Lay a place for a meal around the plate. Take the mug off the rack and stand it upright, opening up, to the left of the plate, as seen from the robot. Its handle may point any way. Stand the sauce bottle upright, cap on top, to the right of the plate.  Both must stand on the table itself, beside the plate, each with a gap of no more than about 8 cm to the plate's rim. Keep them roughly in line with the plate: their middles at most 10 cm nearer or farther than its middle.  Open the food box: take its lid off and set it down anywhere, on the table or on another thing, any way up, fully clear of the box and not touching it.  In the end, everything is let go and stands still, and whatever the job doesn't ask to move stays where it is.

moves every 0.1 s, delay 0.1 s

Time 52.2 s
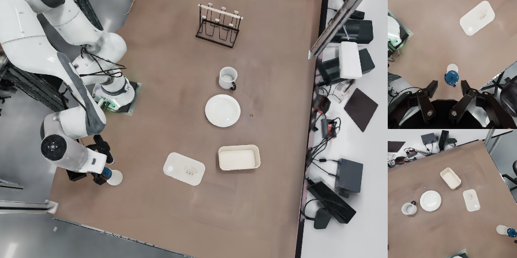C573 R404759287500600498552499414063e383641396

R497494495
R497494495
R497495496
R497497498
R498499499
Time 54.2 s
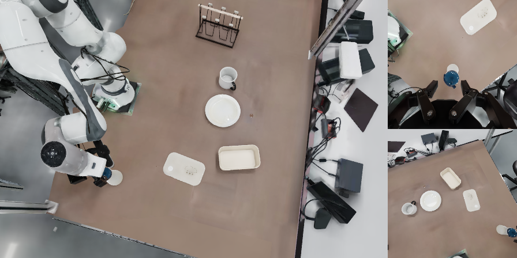C573 R403766286501600501552501415063e387641390

R501541497
R500533496
R499522496
R499513497
R500508497
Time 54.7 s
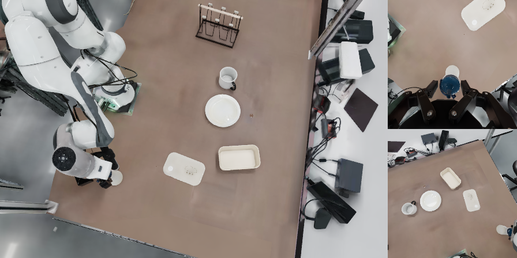C573 R403776286500600502552502415063e393640383

R501505498
R501504498497499499500
R501504498497499499500
R501504500
R501504501
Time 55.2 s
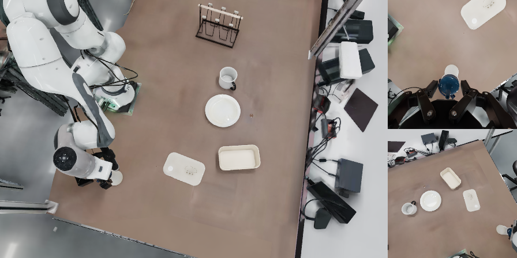C573 R403777285500600500553500415063e394640382

R500502501
hold
hold
hold
hold
R499499500500500500460
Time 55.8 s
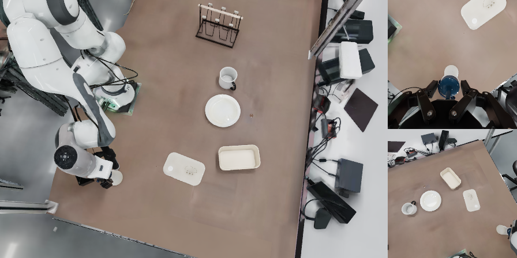C573 R404778285500600500553500415063e394640382

R499499500500500500460
R499499500500500500460
R499499501500500500460
R499489503501500500460
R499478503501500500460
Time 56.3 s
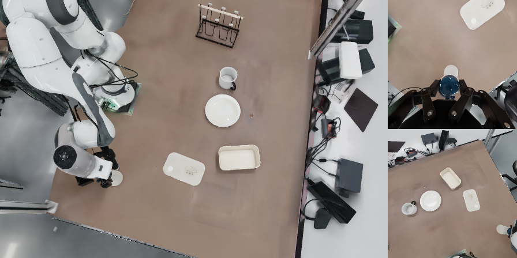C573 R404777285501600499553499415052e393640384

R507470507501501500460
R516463510
R536466518
R551473525
R565480534
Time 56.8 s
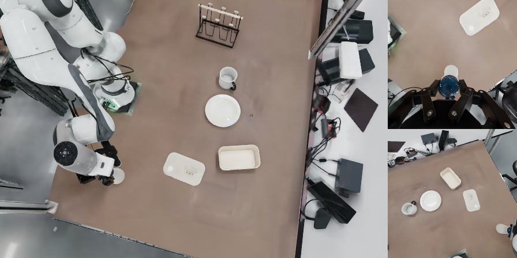C573 R412769287501600499553498415052e389640389

R572487540
R576491544
R577493544
R577495544
R578496544
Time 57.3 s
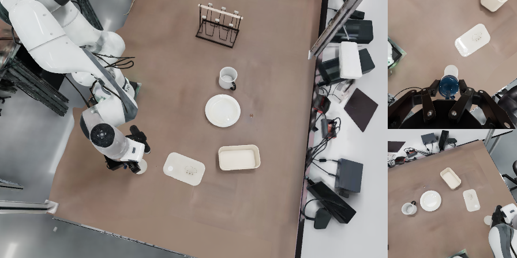C573 R438766298501600498554498416052e388640392

R578497543502503500490
R578498542502503501490
R578500540501503501490
R579501537501503502490
R581501533501503502490
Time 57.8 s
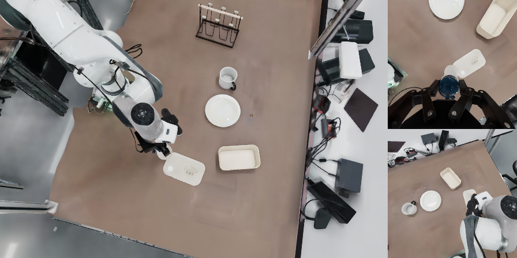C573 R467765314502600499554498416052e393639391

R583502532501503502490
R585505531500503502490
R586508531500503502490
R581510529500503502490
R576511527500503502490
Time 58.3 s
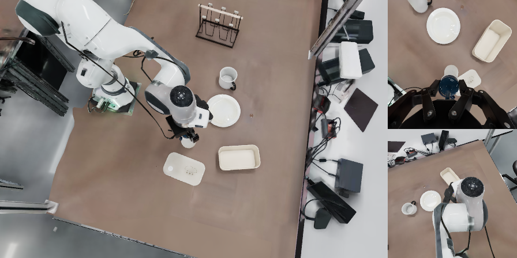C573 R499765329503600499554498416052e409639387

R564513521500503502490
R554515518501503502490
R538522511501503502490
R525528507501503502490
R516528504
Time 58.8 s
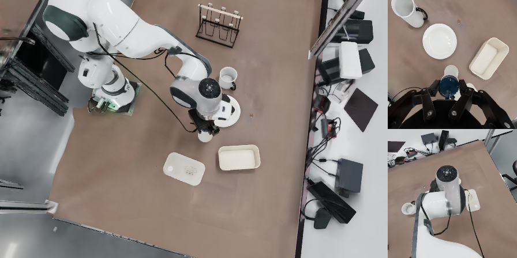C573 R516770334502600499554498416052e423641384

R511525504
R509519504
R509515505
R509510506
R508507506
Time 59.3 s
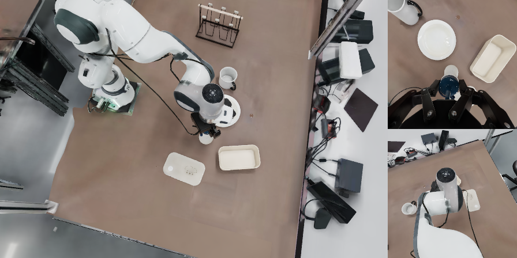C573 R516777334501600499553499415052e429642383

R508505506
R508504506
R508503506
R508503506
R507503505
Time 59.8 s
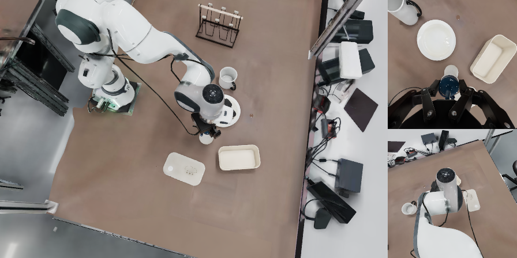C573 R517777334501600499553499415052e430643383

R505503504
R502503503
R500503502
R498503501
R498503501
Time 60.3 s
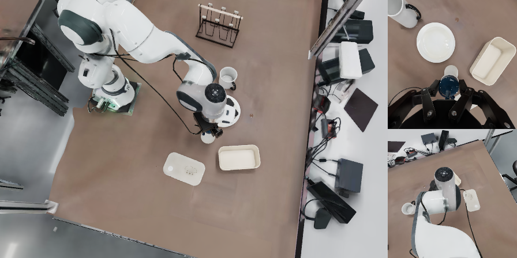C573 R519778335501600499552499415052e431643383

R497503501
R498501501500500500514
R499500501500500500512
R499488501500500500512
R499476501500500500507
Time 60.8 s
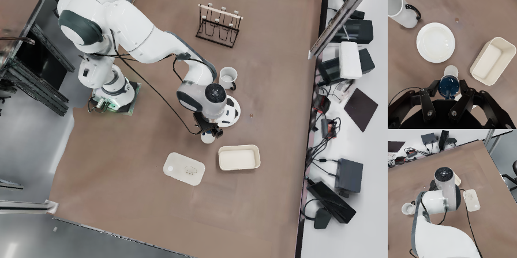C573 R519778335501600500552499414062e430643383

R499457500
R496441500
R494434500
R491433500
R489445499
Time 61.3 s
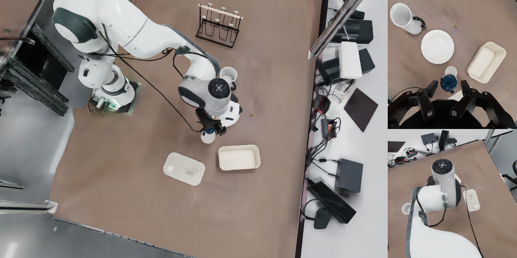C573 R522763335502600501551500414063e426642384

R488458499
R488474499
R488484498
R489490498
R490491497
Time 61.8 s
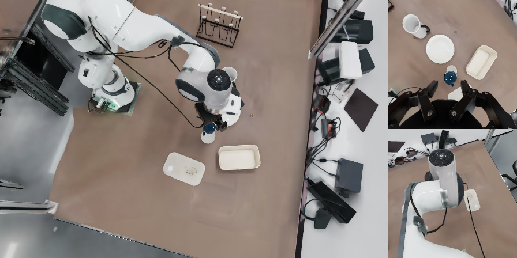C573 R521755336503600501551500414063e420640386

R490491497
R490491497
R492491498
R494493499
R496496500
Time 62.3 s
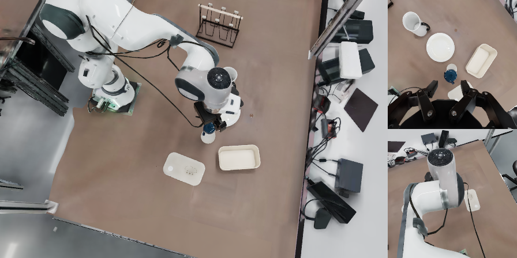C573 R519753335501600500552499415063e419640386

R497499500
R498502500
R498504500
R498504500
R499502500
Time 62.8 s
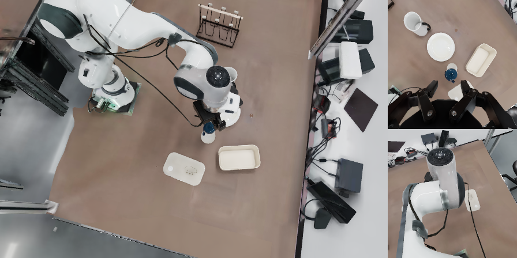C573 R519752335501600500552499415063e418640386

hold
hold
R501500498
R501500498
R502500499
R502500499
R502500500
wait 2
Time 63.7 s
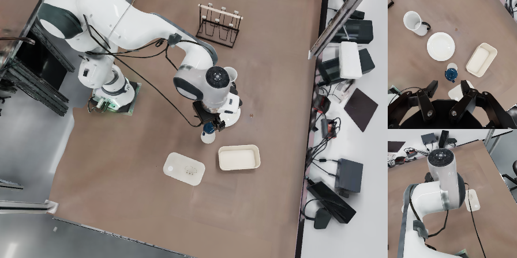C573 R519752335501600500552499414063e418640386

hold
hold
hold
hold
hold
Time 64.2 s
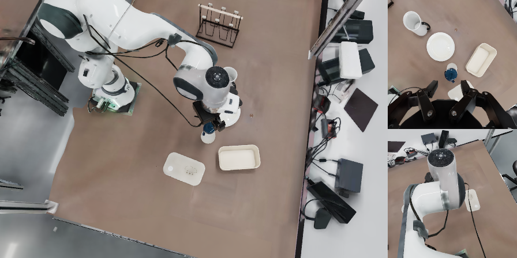C573 R519753335501600499552499414063e418640386

hold
hold
hold
hold
hold
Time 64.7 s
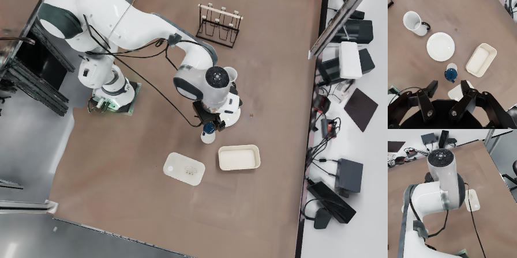C573 R519753335501600499552499414063e418640386

hold
hold
hold
hold
hold
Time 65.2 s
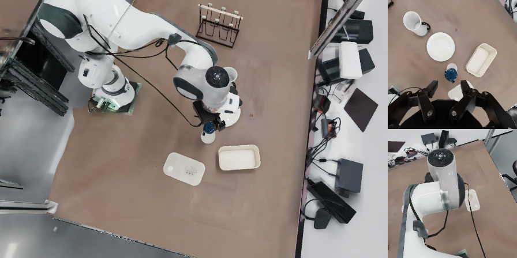C573 R519753335501600499552499415063e418640386

done
